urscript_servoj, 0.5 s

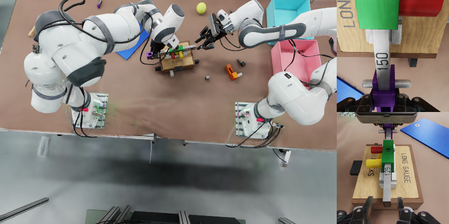R joints 125 -68 -104 -141 -51 154 -47, 380 -138 139, -15 69 -70, 97 23 1, 41. L joints 81 -31 -133 -115 -14 111 30, 308 139 109, -9 39 -92, -96 -27 -2, 27. Camera -246 9 1035, 22 1 -98, 6 -100 0
servoj([2.1901, -1.1853, -1.8082, -2.4564, -0.8850, 2.6906, -0.8227]) # right
rq_move(133) # right
servoj([1.4117, -0.5388, -2.3152, -1.9994, -0.2380, 1.9400, 0.5289]) # left
rq_move(175) # left

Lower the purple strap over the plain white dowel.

rq_move(135) # right
servoj([1.4005, -0.5250, -2.3061, -2.0153, -0.2126, 1.9167, 0.5261]) # left
rq_move(255) # left
